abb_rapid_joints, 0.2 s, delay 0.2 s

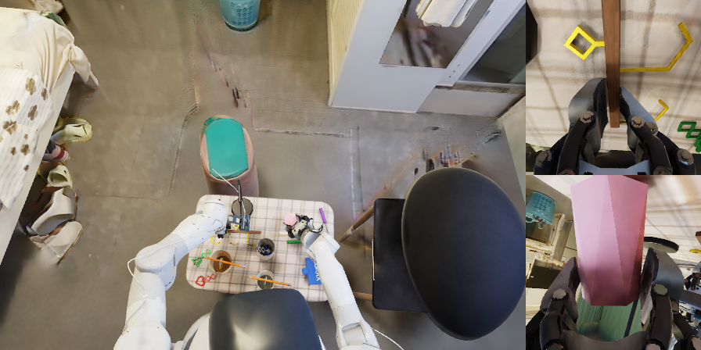R joints -81 -72 67 -82 87 26 -31, 509 -104 85, 61 40 -69, -73 63 -28, 61. L joints 40 -75 -4 -42 65 -44 -31, 464 177 12, 5 -9 -100, -100 -3 -5, 11. Camera 77 6 1433, 42 2 -91, 7 -100 2
T_ROB_R: MoveAbsJ [-81.2,-72.3,67.1,-81.6,86.7,25.9,-31.3], vmax, fine, tool0;
T_ROB_R: g_MoveTo 61.5;
T_ROB_L: MoveAbsJ [39.5,-75.4,-3.7,-42.1,65.1,-44.3,-31.2], vmax, fine, tool0;
T_ROB_L: g_MoveTo 10.9;

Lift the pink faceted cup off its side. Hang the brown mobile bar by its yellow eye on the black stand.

T_ROB_R: MoveAbsJ [-72.5,-60.1,48.0,-81.4,60.8,30.2,-13.3], vmax, fine, tool0;
T_ROB_R: g_MoveTo 20.6;
T_ROB_L: MoveAbsJ [38.7,-72.3,-3.8,-48.1,62.5,-43.4,-35.0], vmax, fine, tool0;
T_ROB_L: g_MoveTo 0.0;
